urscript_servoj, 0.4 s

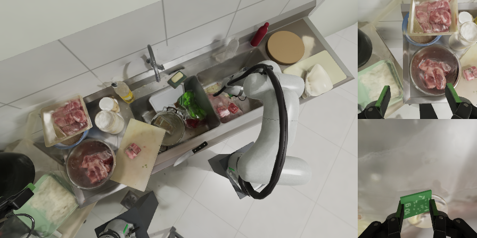R joints -31 70 -2 -100 10 169 42, 455 -699 24, -2 1 -100, -99 -13 2, 46. L joints 4 -63 6 -160 0 126 11, 351 435 694, 50 -2 -87, -2 -100 0, 91. Camera 209 -92 1282, 19 -10 -98, -46 -89 0
servoj([-0.5464, 1.2275, -0.0387, -1.7435, 0.1786, 2.9436, 0.7413]) # right
rq_move(126) # right
servoj([0.0689, -1.1056, 0.1061, -2.7857, 0.0078, 2.1999, 0.2006]) # left
rq_move(0) # left

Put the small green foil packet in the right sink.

servoj([-0.5560, 1.2498, -0.0333, -1.7115, 0.1794, 2.9582, 0.7336]) # right
rq_move(63) # right
